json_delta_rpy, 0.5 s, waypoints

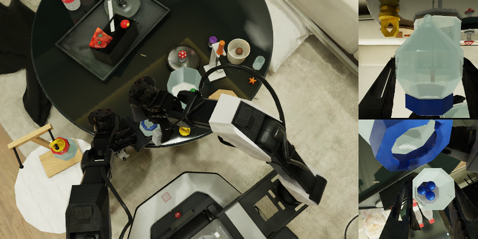R 467 -93 155, 52 25 -81, 15 91 38, 31. L 423 -88 96, 1 -82 -57, 100 2 0, 66. Camera 167 -18 992, 23 -17 -96, -59 -81 0

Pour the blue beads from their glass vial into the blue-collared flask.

{"right": {"position": {"x": -9.4, "y": -0.5, "z": 5.9}, "rotation": {"roll": -1.4, "pitch": -14.2, "yaw": 0.1}, "grip": 0.18}, "left": {"position": {"x": 0.2, "y": 0.1, "z": 0.4}, "grip": 0.51}}
